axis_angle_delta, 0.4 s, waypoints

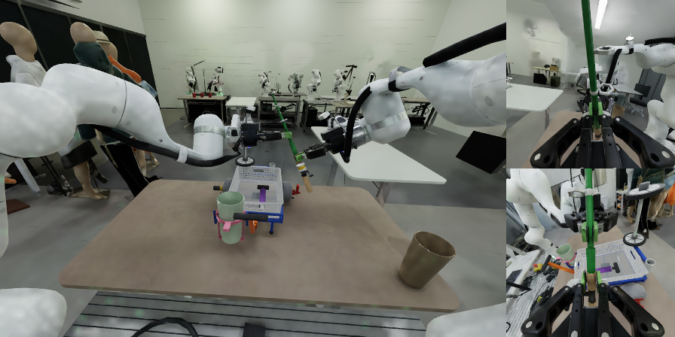R 535 -163 285, -5 90 -43, 97 -7 -25, 21. L 558 -121 362, -5 -99 10, -97 7 24, 12. Camera -102 -27 571, 88 4 -47, 6 -100 1

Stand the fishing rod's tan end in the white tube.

right position: 0.0 0.4 0.5; rotation: 0.95 -0.21 0.22 0.6; gripper: 0.0
left position: 0.1 -0.1 -0.1; rotation: -0.11 -0.26 0.96 0.3; gripper: 3.6
